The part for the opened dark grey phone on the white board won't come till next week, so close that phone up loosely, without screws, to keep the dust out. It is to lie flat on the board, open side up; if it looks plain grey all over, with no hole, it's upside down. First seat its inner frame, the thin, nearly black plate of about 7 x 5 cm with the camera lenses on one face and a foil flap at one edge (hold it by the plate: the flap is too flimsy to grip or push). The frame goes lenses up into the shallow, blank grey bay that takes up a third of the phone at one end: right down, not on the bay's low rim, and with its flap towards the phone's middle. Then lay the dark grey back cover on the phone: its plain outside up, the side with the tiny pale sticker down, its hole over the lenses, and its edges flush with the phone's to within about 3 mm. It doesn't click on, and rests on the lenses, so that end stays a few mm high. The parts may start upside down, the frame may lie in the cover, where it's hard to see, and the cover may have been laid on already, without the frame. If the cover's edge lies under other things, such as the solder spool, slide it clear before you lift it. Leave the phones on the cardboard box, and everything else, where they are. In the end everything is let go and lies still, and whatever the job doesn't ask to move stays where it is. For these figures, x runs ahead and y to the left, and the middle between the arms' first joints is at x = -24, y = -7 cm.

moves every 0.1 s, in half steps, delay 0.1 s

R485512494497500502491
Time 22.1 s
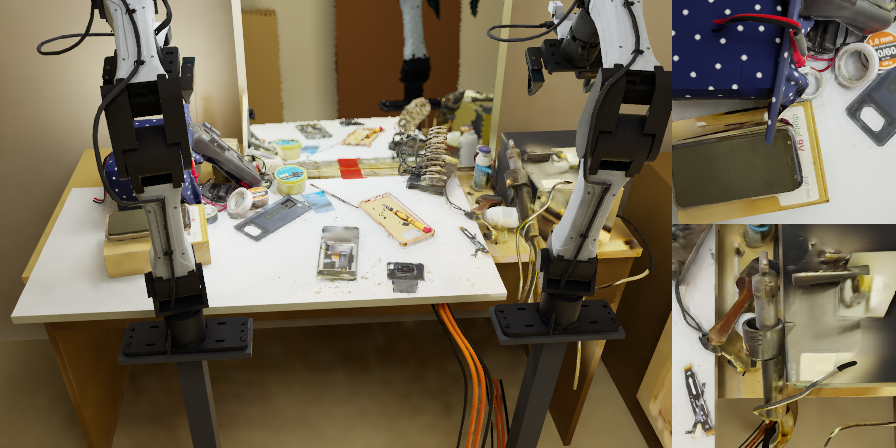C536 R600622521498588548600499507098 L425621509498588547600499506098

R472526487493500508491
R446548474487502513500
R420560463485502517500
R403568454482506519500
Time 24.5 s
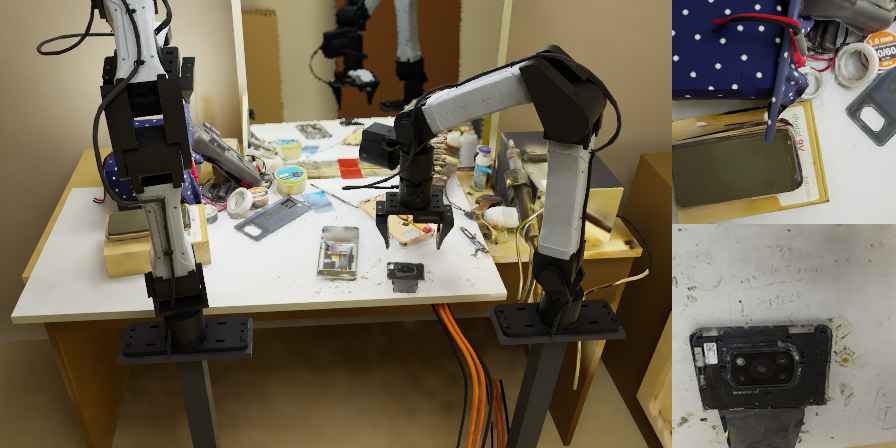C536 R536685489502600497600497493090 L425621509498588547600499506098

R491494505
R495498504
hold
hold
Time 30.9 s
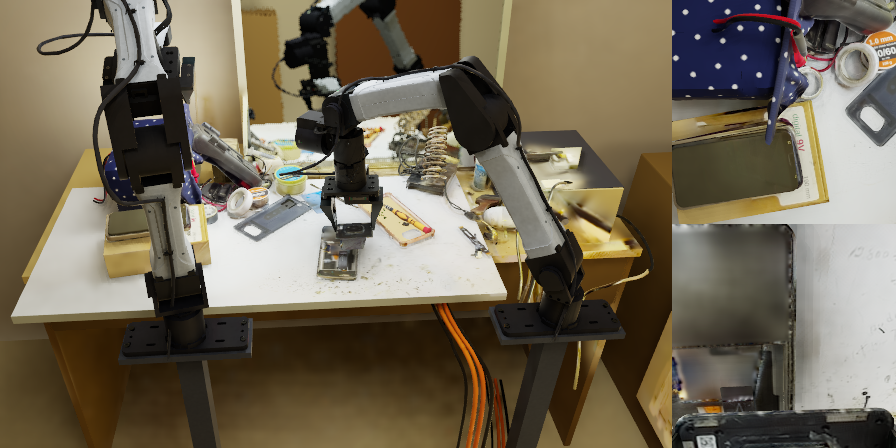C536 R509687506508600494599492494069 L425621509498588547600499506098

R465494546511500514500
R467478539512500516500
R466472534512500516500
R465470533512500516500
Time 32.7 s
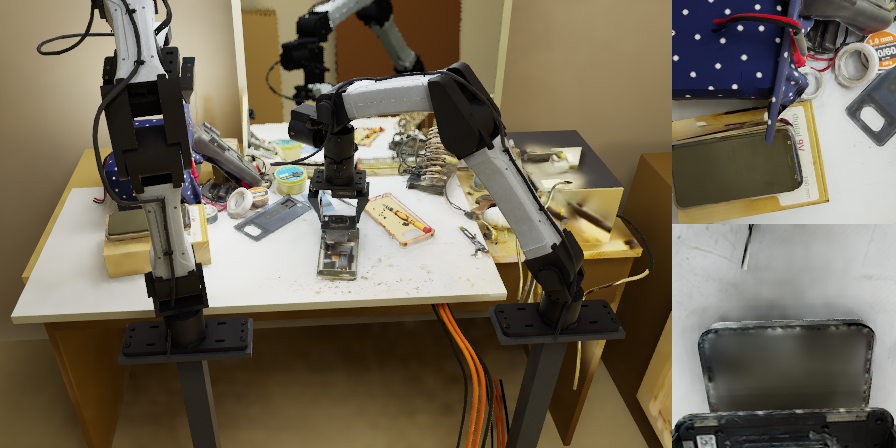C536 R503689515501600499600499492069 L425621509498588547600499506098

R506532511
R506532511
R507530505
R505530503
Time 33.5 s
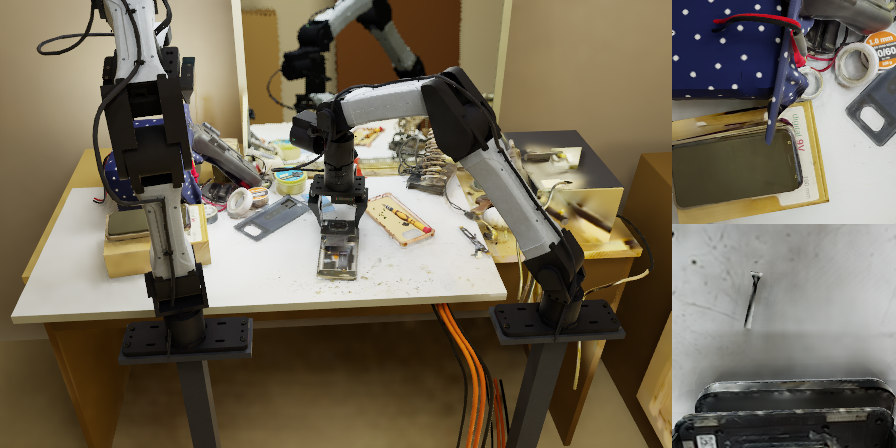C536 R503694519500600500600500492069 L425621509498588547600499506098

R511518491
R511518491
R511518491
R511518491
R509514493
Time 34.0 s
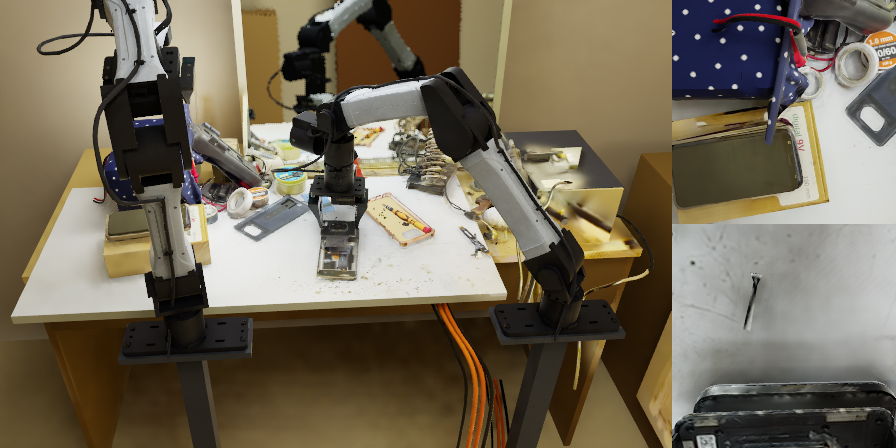C536 R503695519500600499600500492069 L425621509498588547600499506098

R505508496
hold
hold
hold
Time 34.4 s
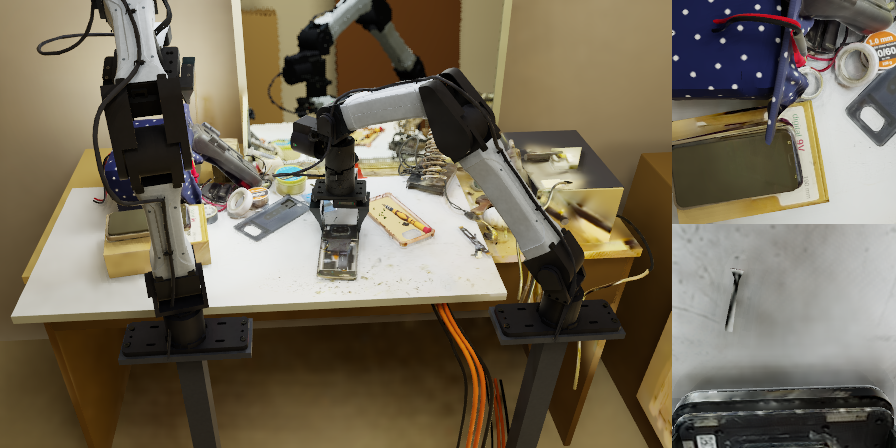C536 R504697518502600498600498493069 L425621509498588547600499506098

R499500496
R499500493
R501500494
R498496497
R498498497
R498496497
R498496497
R498498497
R498496497
hold
hold
R496498498
R493498498
R494498499
R498498501
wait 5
R497498500
hold
R496498501
R496498501
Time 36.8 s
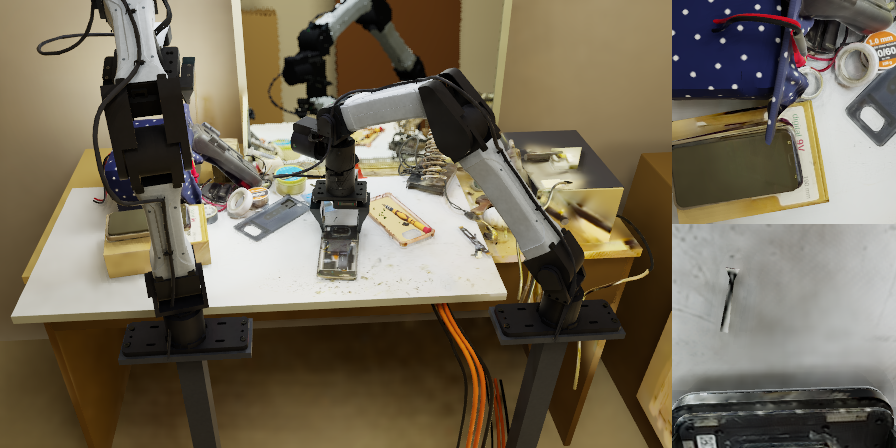C536 R504697518502600498600498492069 L425621509498588547600499506098

R496498501
R496498501
R496498501
R496498501
R496498501
R496498501
R496498501
hold
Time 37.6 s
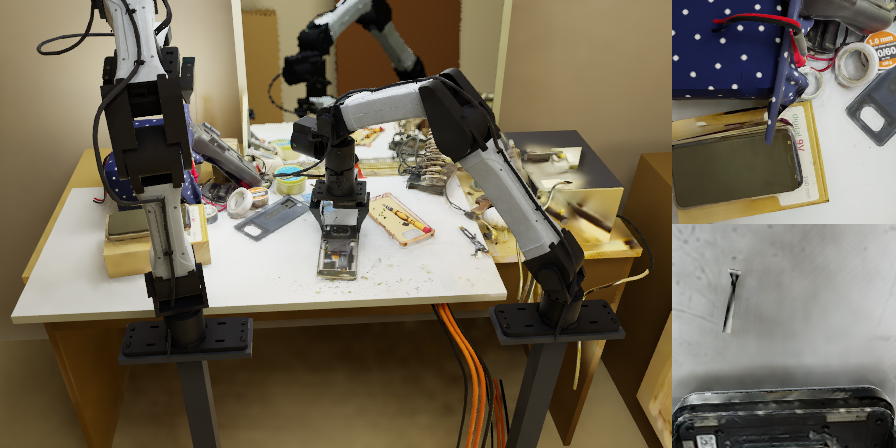C536 R504697518502600498600498492069 L425621509498588547600499506098

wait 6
R500500497
hold
R501500494
R503500495
R503502495
R505502496
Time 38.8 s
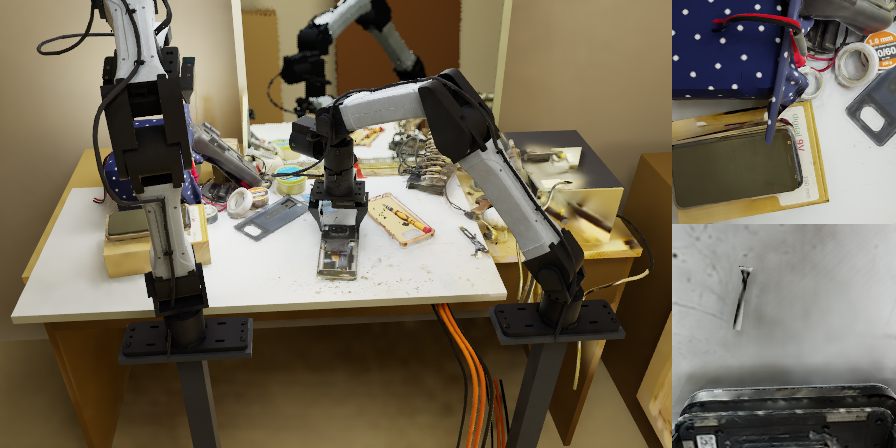C536 R503697518501600499600499492069 L425621509498588547600499506098

R505500496
R505500496
R505502496
R505502496
R505502496
R505502496
R503500498
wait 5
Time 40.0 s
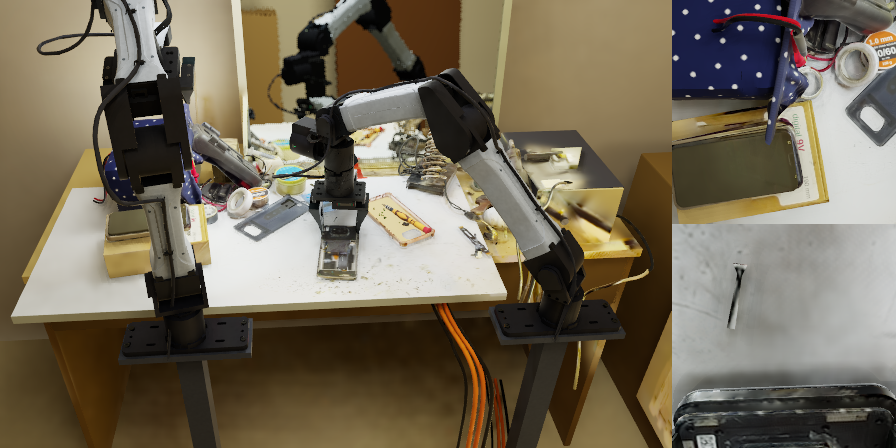C536 R503697518502600498600498492069 L425621509498588547600499506098

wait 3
R502498499
R503498500
hold
R503498500
hold
hold
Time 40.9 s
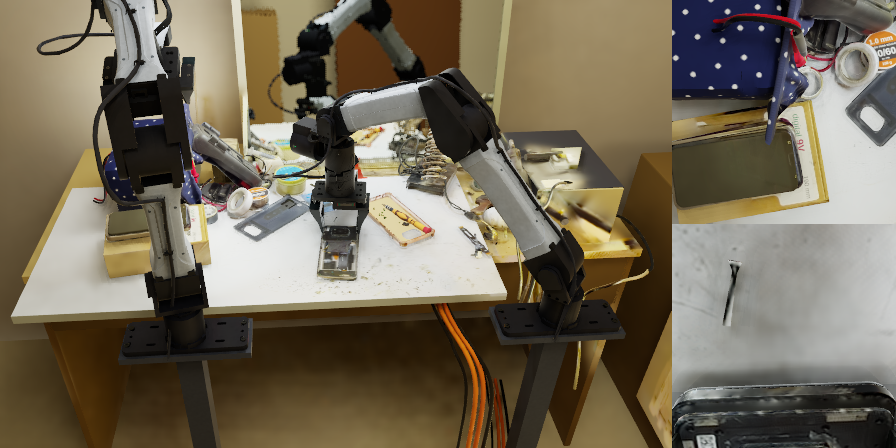C536 R504697517502600498600498492069 L425621509498588547600499506098

hold
hold
R500500503503500500500
hold
R501498504
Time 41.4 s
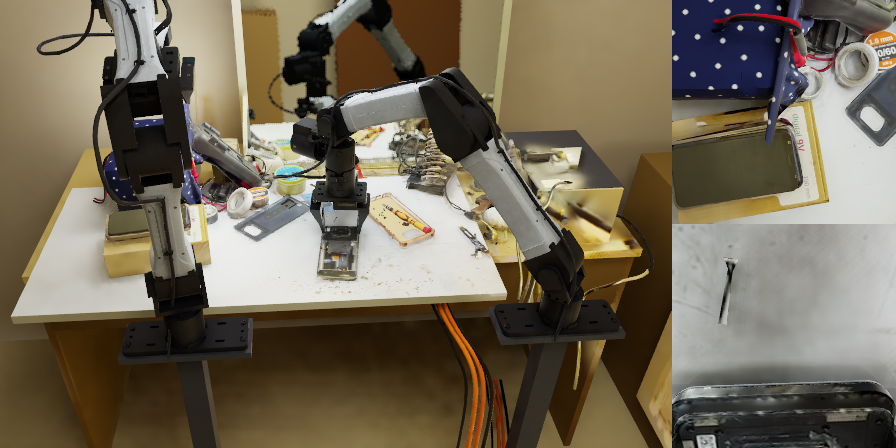C536 R504697517502600498600498492069 L425621509498588547600499506098

R499498506
R499498506
R499498506
R498498504
R498498504
R499498506
R498498504
R498498504
R498500504
R500500503
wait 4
R500498503
R500498503
R500498503
R500496503
R498498501
R498498501
R498498501
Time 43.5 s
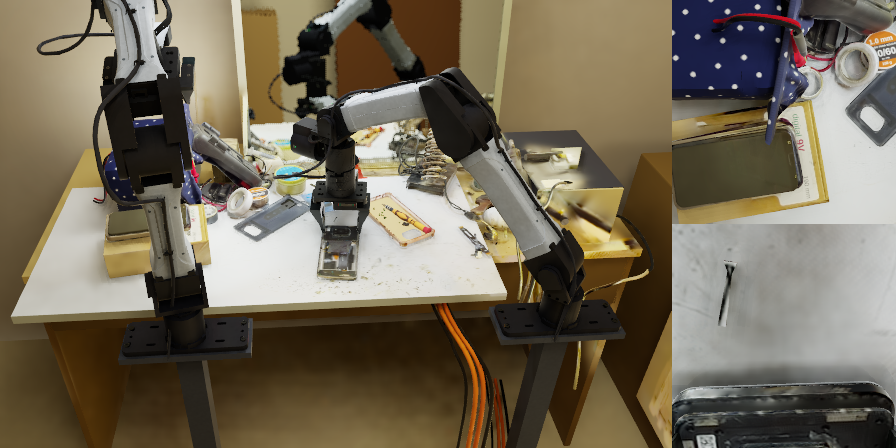C536 R504697517502600499600498492069 L425621509498588547600499506098

R498498501
hold
R497498500
R497498500
R497498500
R496498498
R496498498
R497498500
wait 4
R498500497
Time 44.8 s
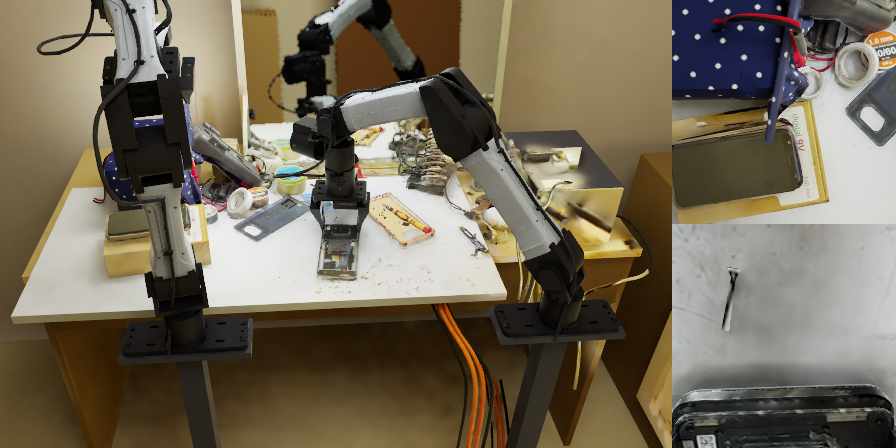C536 R504697518502600500600498492069 L425621509498588547600499506098

R498500497
hold
hold
hold
hold
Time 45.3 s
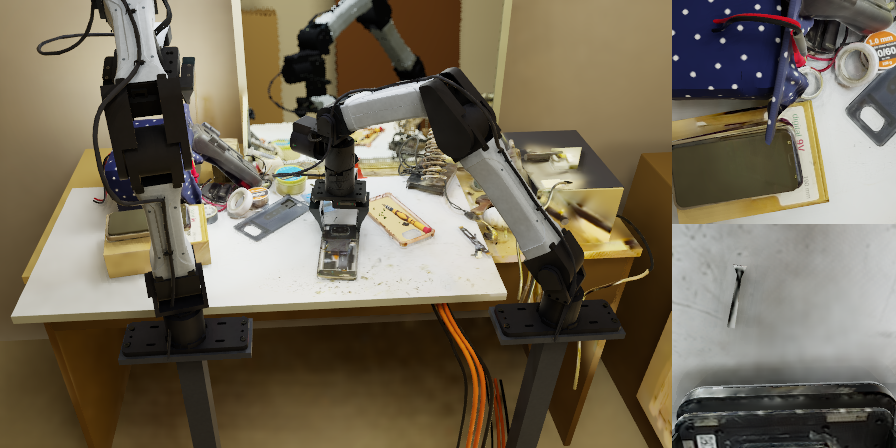C536 R504696518502600500600498492069 L425621509498588547600499506098

hold
hold
hold
hold
hold
R502502499
hold
hold
R502502499
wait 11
R502502499
hold
R503502498
R504502499
R504504499
R503502498
R503502498
R503502498
hold
hold
hold
hold
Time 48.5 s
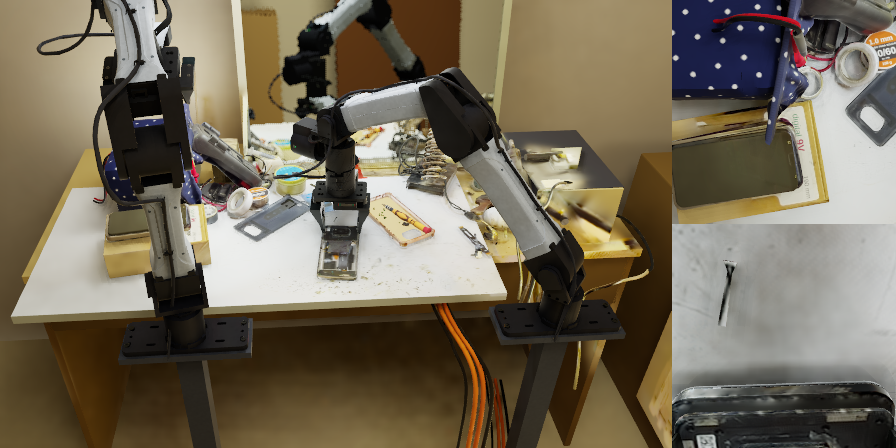C536 R504697517502600499600498492069 L425621509498588547600499506098

R498498501
R498498501
R497498502
hold
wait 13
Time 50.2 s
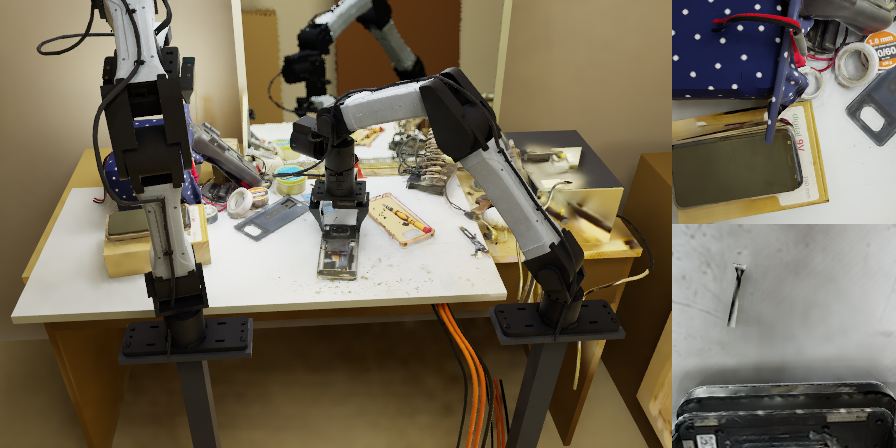C536 R504696518501600500600499492069 L425621509498588547600499506098

hold
R503502500500500500521
R502504499500500500521
R502504499500500500512
R502504499
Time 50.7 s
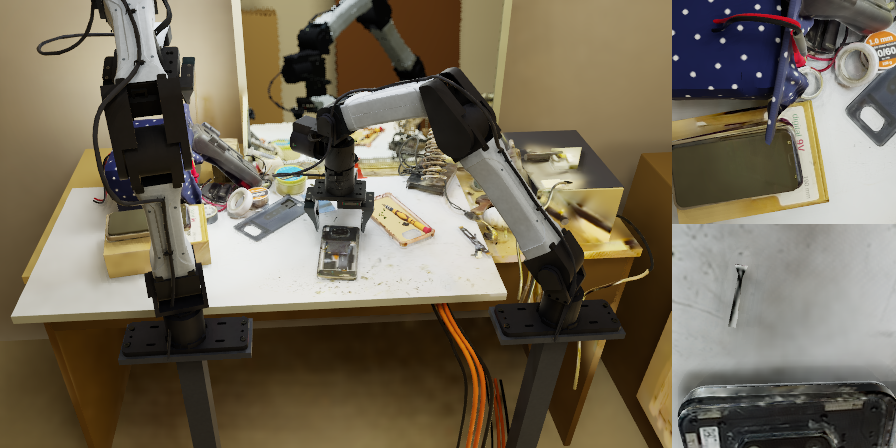C536 R503696518501600500600499492089 L425621509498588547600499506098

R502504499
R502504499
R503504498
R505504496
R503496498500500500500
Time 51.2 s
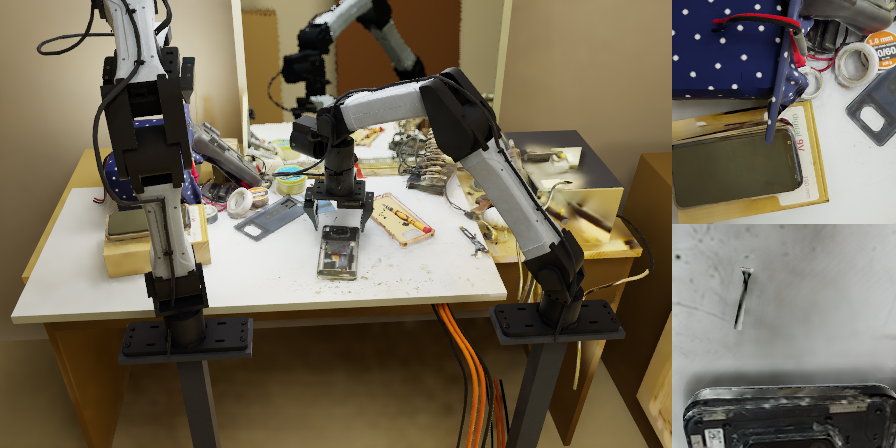C536 R503696518501600500600499492089 L425621509498588547600499506098

R502488499501500502500
R500470500
R499454498504500505500
R498442497502500503500
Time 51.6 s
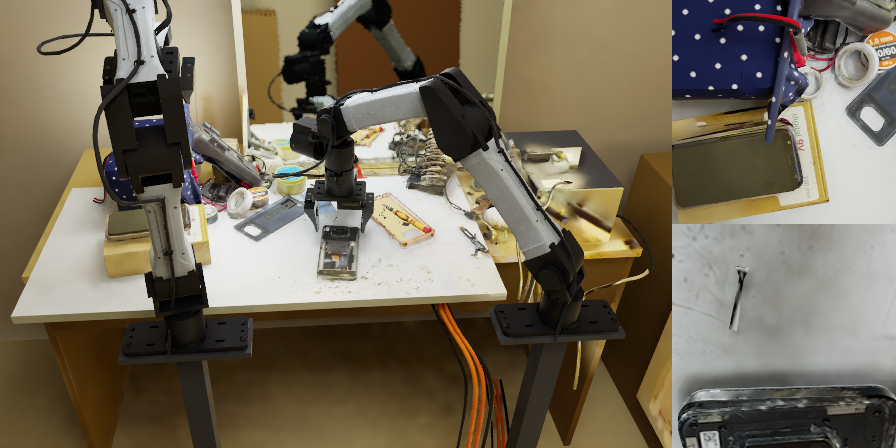C536 R504697518501600500600499492089 L425621509498588547600499506098

R496432495501500502500
R488436501504500505500
R481448508507498509500
R485460504507498509500
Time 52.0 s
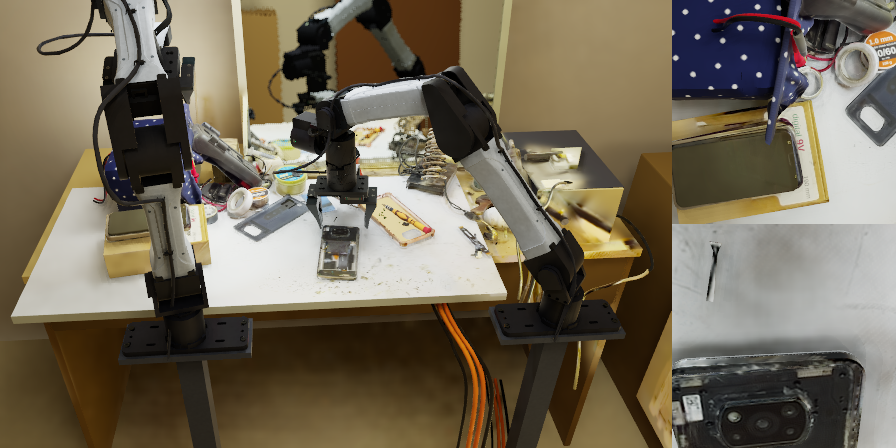C536 R505693516505600497600495492089 L425621509498588547600499506098

R487462503506498508500
R488462501505498506500
R488462501506498508500
R485464504506498508500
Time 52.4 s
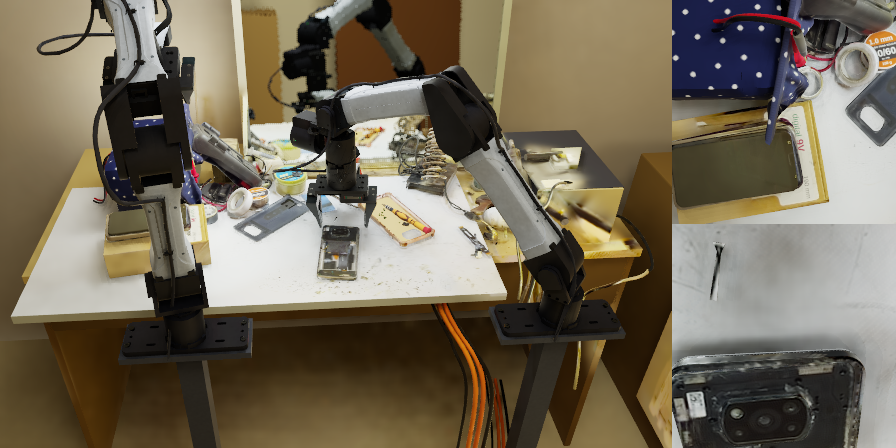C536 R505692517504600498600496492089 L425621509498588547600499506098

R490474503505498506500
R493488501
hold
R500504500
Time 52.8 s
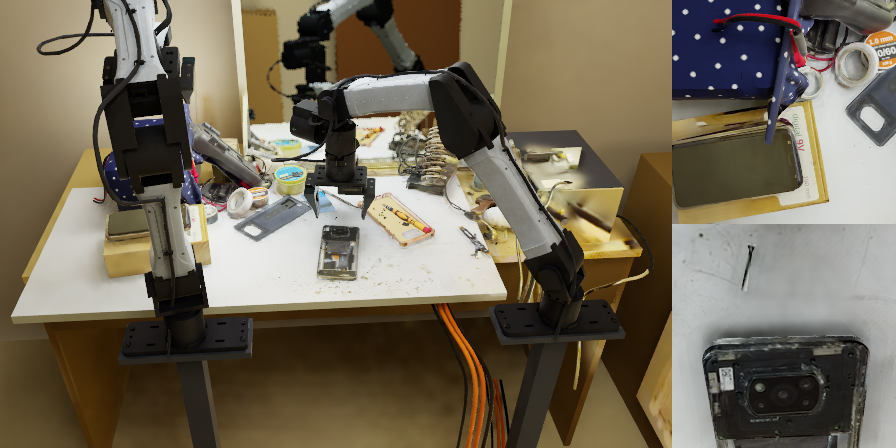C536 R503688517500600500600500492089 L425621509498588547600499506098

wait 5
R502504499
R502504499
R502504499
R501516494499500498494
R503528490498498497494
R505544481495498497500
R507560477493498495500
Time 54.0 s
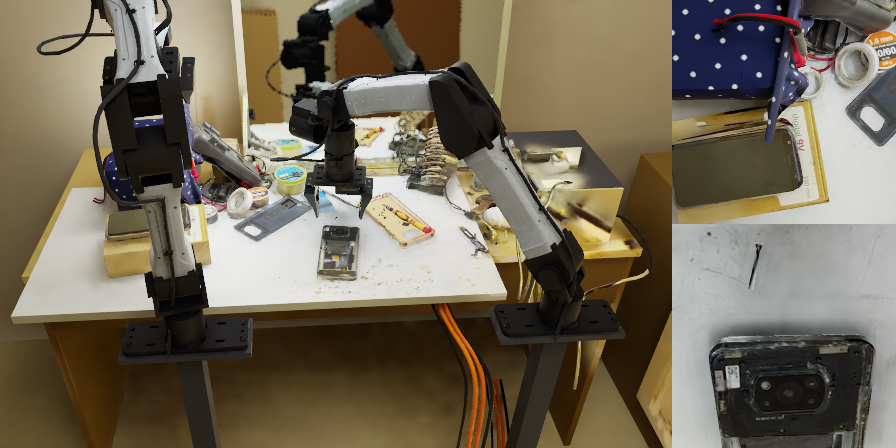C536 R503688517499600501600501492084 L425621509498588547600499506098

R513558475492498493500
R512550480493498495500
R513542485493500495500
R515538486493500495500
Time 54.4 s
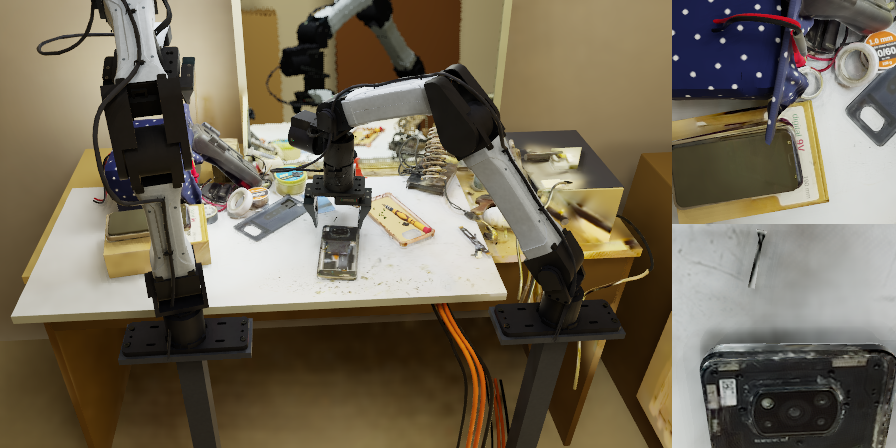C536 R502693516500600501600500494084 L425621509498588547600499506098

R512532486493500495500
R512530486493500495500
R510528487493500495500
R510528487493500495500
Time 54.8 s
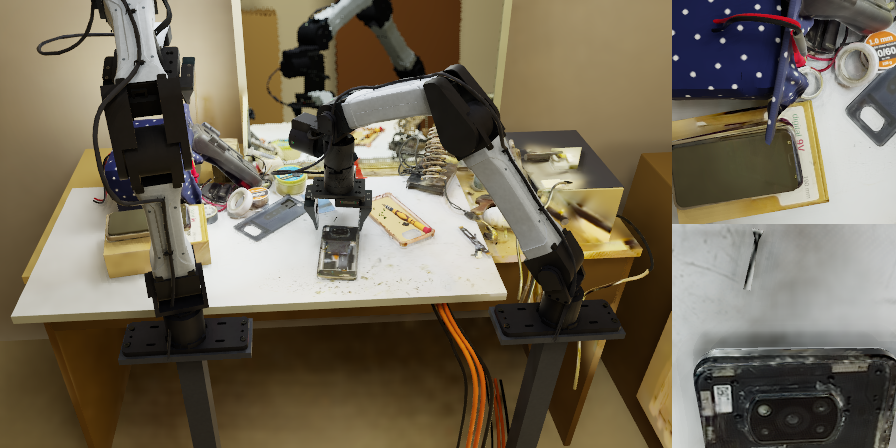C536 R503694516500600501600500494084 L425621509498588547600499506098

R512528486493500495500
R510528487493500495500
R509524488493500495500
R507518492
R505516493
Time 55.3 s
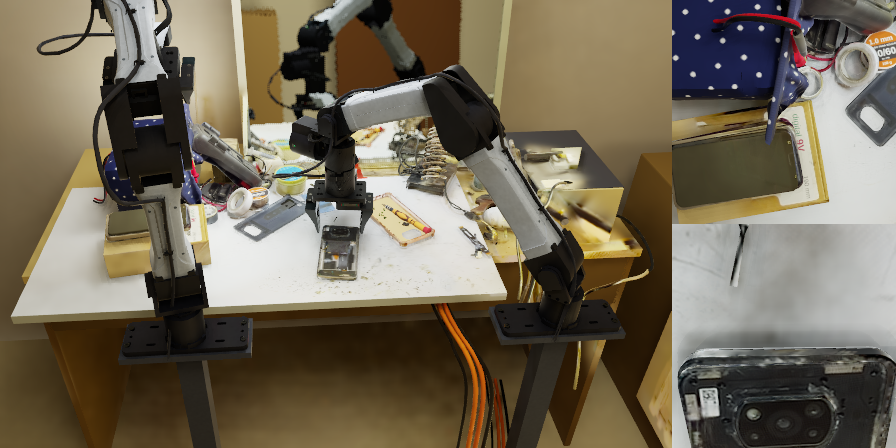C536 R503695515501600500600499494084 L425621509498588547600499506098

R503512495
R502506499
hold
hold
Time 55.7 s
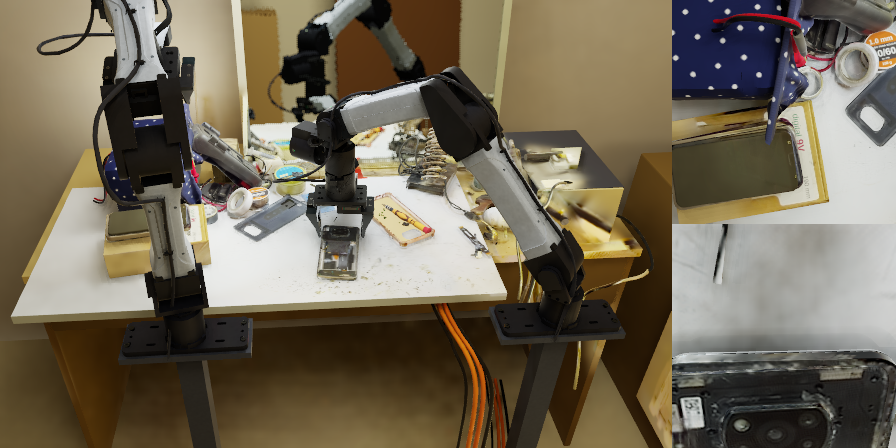C536 R504697514502600498600498494084 L425621509498588547600499506098

hold
R500500500500500500485
R502502499500500500485
R502500499500500500492
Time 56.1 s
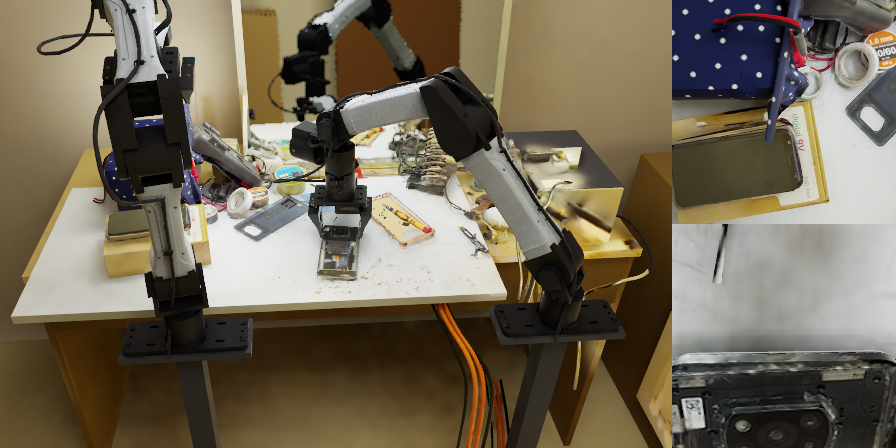C536 R504697514502600498600498494073 L425621509498588547600499506098

hold
hold
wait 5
R503500500501500502500
R502500499
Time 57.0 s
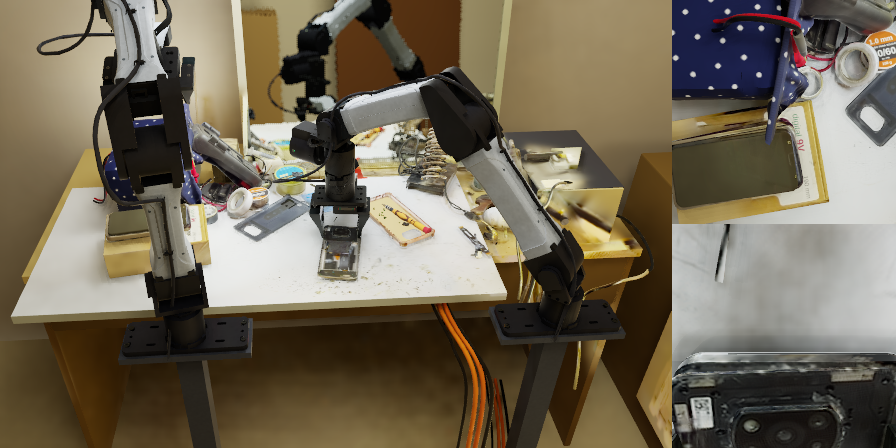C536 R504697514502600498600498494070 L425621509498588547600499506098

R502500499501500504500
hold
R503500498
R504500499
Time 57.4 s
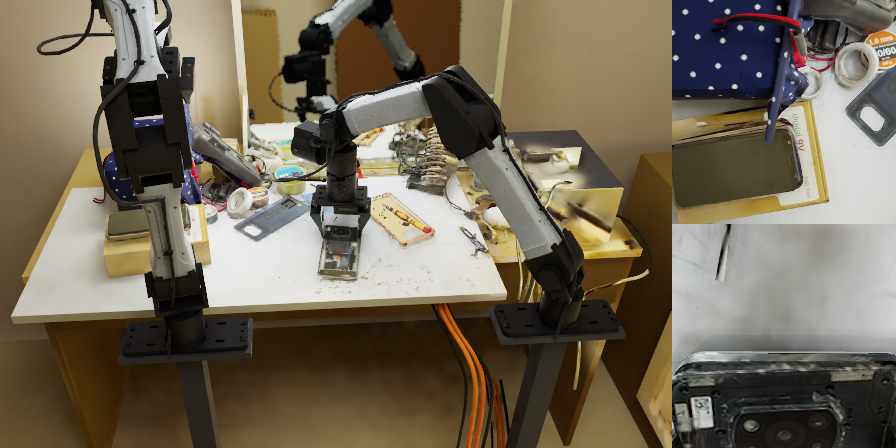C536 R504697514500600499600500494069 L425621509498588547600499506098

R506500501
R507500499
R507500499
R508502501
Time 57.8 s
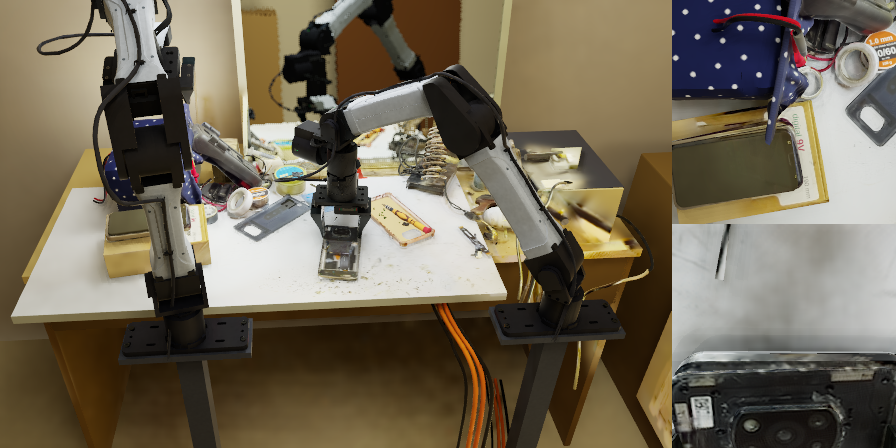C536 R504697514499600500600501494069 L425621509498588547600499506098

R508502501
R507502502
R507502502
R507502502
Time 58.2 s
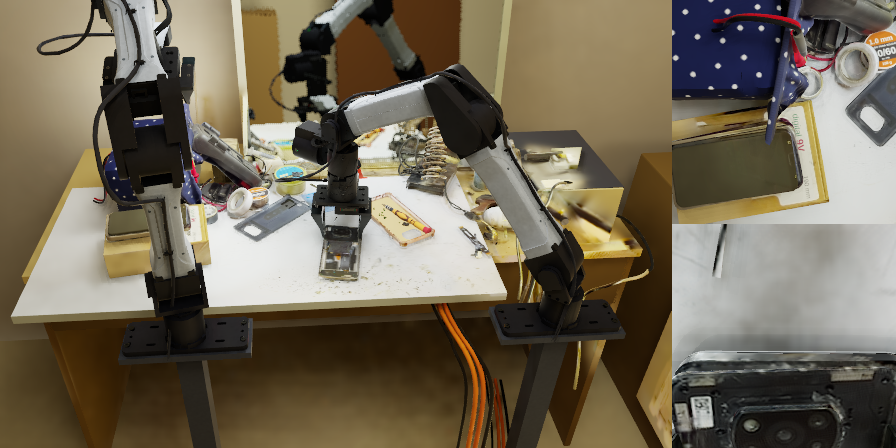C536 R504697514499600500600501494069 L425621509498588547600499506098

R506502501
R506502501
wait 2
R502500499
R502498499
hold
R500496500
hold
R498496501
hold
R501496502
hold
R503498500
hold
R503498500
R503498500
R503498500
hold
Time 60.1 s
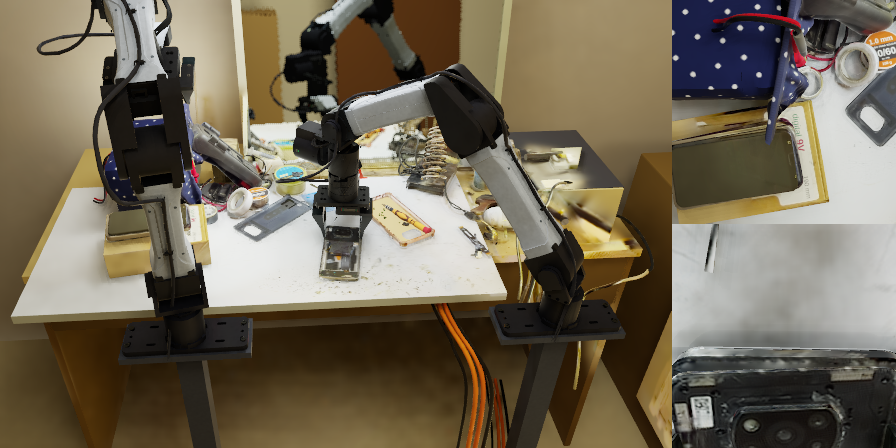C536 R505697513500600499600500495069 L425621509498588547600499506098

hold
hold
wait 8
R501500502500500500519
R500502500500500500519
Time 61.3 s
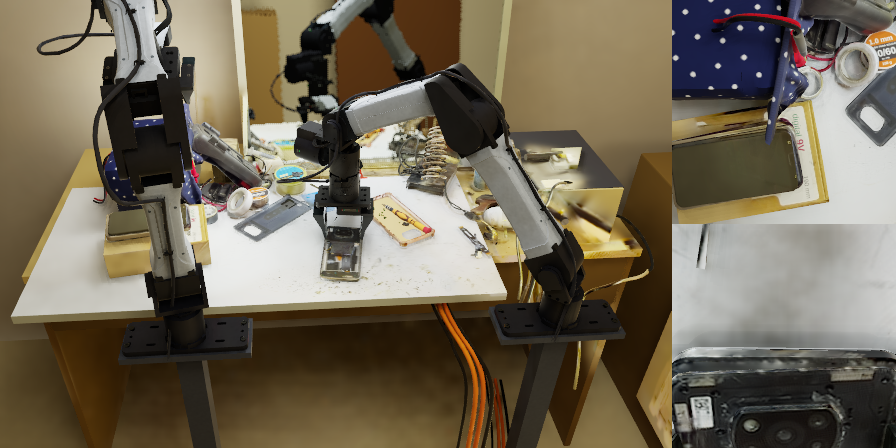C536 R505697513500600499600500495074 L425621509498588547600499506098

R501502502500500500510
R495496504
R492486506
R491478507507500505500
